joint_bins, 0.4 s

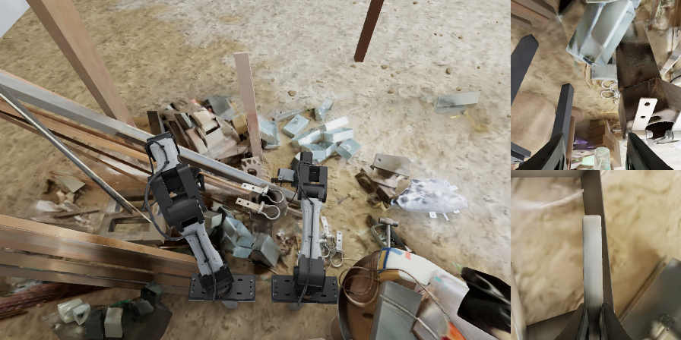R joints -6 180 126 -14 -16 -90, 568 -141 98, 39 23 -89, 92 -9 38, 11. L joints 27 112 88 -83 15 -39, 283 228 452, -14 -36 -92, 93 -36 0, 40. Camera -170 -1 1298, 55 3 -83, 3 -100 -2

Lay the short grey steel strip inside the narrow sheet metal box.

128 152 155 124 128 128 0 128 128 128 128 128 128 105
